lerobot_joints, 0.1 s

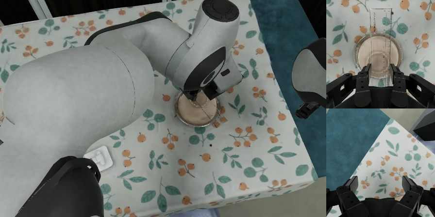R joints -9 -17 -17 -150 -7 133 76, 373 -432 213, 0 0 -100, -62 78 0, 80. L joints -27 35 -17 -98 13 130 61, 492 -203 113, -1 1 -100, -39 92 1, 35. Camera 132 -35 866, 40 -7 -91, -18 -98 0
{"right_j1.pos": -9.2, "right_j2.pos": -16.9, "right_j3.pos": -16.7, "right_j4.pos": -149.6, "right_j5.pos": -6.6, "right_j6.pos": 133.2, "right_j7.pos": 75.7, "right_grip.pos": 94, "left_j1.pos": -27.5, "left_j2.pos": 34.9, "left_j3.pos": -17.3, "left_j4.pos": -98.2, "left_j5.pos": 13.1, "left_j6.pos": 130.3, "left_j7.pos": 61.3, "left_grip.pos": 41}

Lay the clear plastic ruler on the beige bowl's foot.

{"right_j1.pos": -9.2, "right_j2.pos": -16.9, "right_j3.pos": -16.7, "right_j4.pos": -149.6, "right_j5.pos": -6.6, "right_j6.pos": 133.2, "right_j7.pos": 75.7, "right_grip.pos": 94, "left_j1.pos": -27.7, "left_j2.pos": 36.8, "left_j3.pos": -17.0, "left_j4.pos": -97.6, "left_j5.pos": 13.6, "left_j6.pos": 132.3, "left_j7.pos": 61.0, "left_grip.pos": 0}
